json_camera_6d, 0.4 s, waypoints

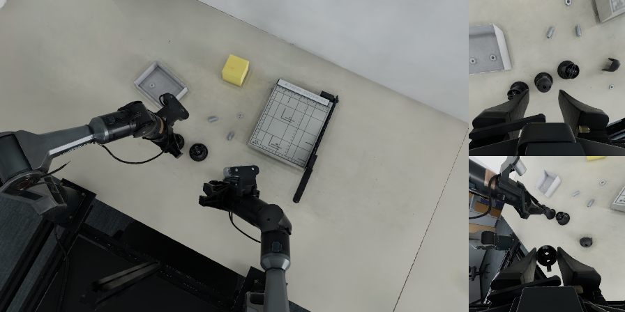R -50 77 937, -60 -26 75, 79 -3 62, 35. L -181 -55 1039, 13 12 99, 62 76 -17, 52. Camera 1101, 0 -19 -98
{"right": {"position": [-0.050, 0.077, 0.937], "rotation": [0.139, -0.964, -0.225, 0.786, -0.031, 0.618], "gripper": 0.035}, "left": {"position": [-0.181, -0.055, 1.039], "rotation": [0.772, -0.636, -0.024, 0.624, 0.763, -0.169], "gripper": 0.052}}

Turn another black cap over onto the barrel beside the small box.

{"right": {"position": [-0.111, 0.060, 0.853], "rotation": [0.427, -0.902, 0.061, 0.444, 0.268, 0.855], "gripper": 0.022}, "left": {"position": [-0.181, -0.055, 1.039], "rotation": [0.772, -0.635, -0.024, 0.623, 0.763, -0.169], "gripper": 0.052}}
